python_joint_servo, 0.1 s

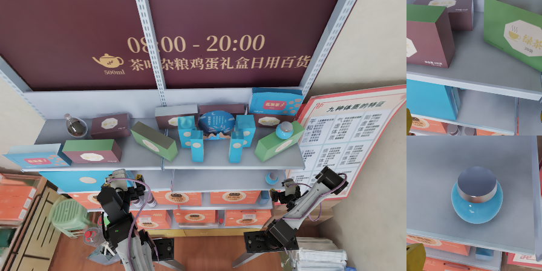R joints -53 158 37 69 -46 -45, 276 -421 88, 83 10 -55, 13 -99 3, 94. L joints 26 25 22 -22 16 8, 235 316 443, 90 15 -40, 16 -99 -1, 94. Camera -124 15 1244, 56 -2 -83, -7 -100 -2
right.servo_j([-0.932, 2.758, 0.640, 1.200, -0.809, -0.794])
right.gripper.move(0.094)
left.servo_j([0.462, 0.428, 0.388, -0.386, 0.271, 0.133])
left.gripper.move(0.094)

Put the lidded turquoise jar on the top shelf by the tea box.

right.servo_j([-0.900, 2.822, 0.671, 1.271, -0.823, -0.732])
left.servo_j([0.469, 0.410, 0.372, -0.418, 0.334, 0.156])
